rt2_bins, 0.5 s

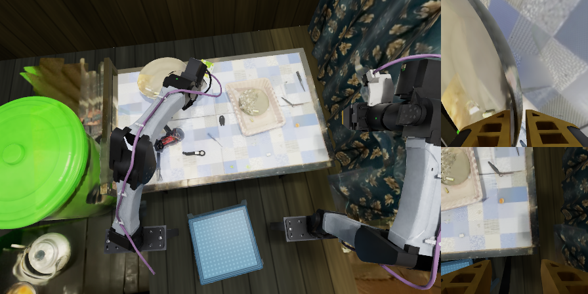R 276 -357 313, 46 0 -89, 0 -100 0, 34. L 510 144 89, 49 32 -81, -66 -48 -59, 7. Camera 32 5 876, 31 -1 -95, -6 -100 -1

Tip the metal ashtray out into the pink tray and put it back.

0 128 128 128 128 128 128 160 144 145 102 132 121 158 255
